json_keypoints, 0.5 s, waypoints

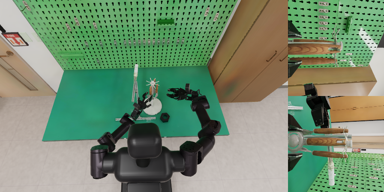R 584 -223 335, 31 94 -17, 95 -31 -1, 40. L 576 -52 320, 78 -56 27, -59 -81 1, 41. Camera -105 -17 1430, 52 1 -86, -2 -100 -2
{"right": {"points": [546.9, -334.9, 355.8, 555.0, -213.1, 335.4, 612.2, -231.9, 334.9]}, "left": {"points": [482.2, 16.2, 287.7, 558.1, -76.0, 320.0, 593.8, -27.0, 319.3]}}

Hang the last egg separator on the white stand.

{"right": {"points": [546.7, -334.8, 355.8, 554.8, -213.0, 335.4, 612.2, -231.9, 334.9]}, "left": {"points": [402.4, 48.7, 278.7, 478.2, -44.2, 309.5, 514.2, 4.9, 308.7]}}
